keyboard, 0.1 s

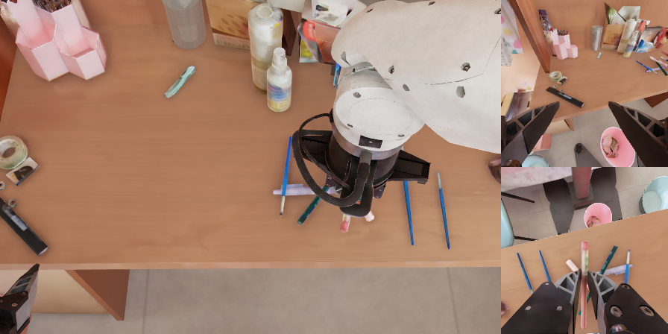R 101 649 311, 0 100 0, -97 0 25, 8. L -304 604 202, 21 59 78, 96 1 -27, 80. Camera 703, -3 88 47, 100 4 0

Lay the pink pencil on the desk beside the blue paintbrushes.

R> d13 f1 s1 q1 x4
